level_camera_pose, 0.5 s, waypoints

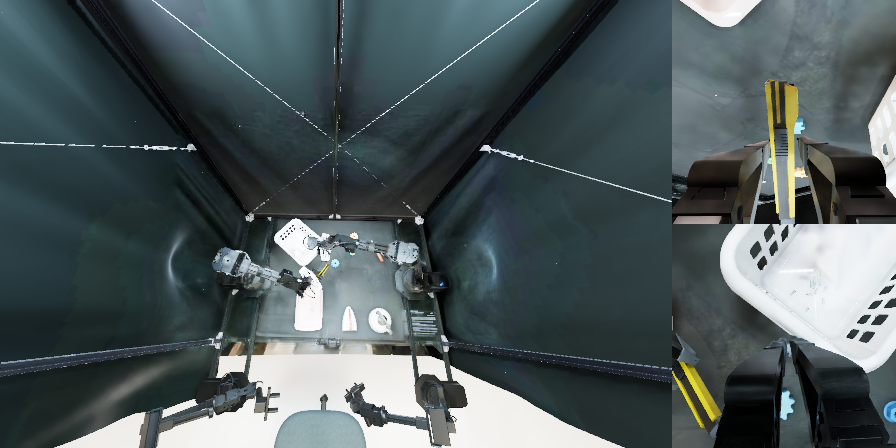R -86 1105 371, -51 86 1, 2 0 100, 1. L -68 1152 260, 41 82 40, -70 0 71, 20. Camera 1259, 1 89 45, 100 -2 0
R479776343449586501502500600001 L483788315541582540430500571020

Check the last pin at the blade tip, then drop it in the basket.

R468779355444583508514500599000 L483788315541582540430500571000
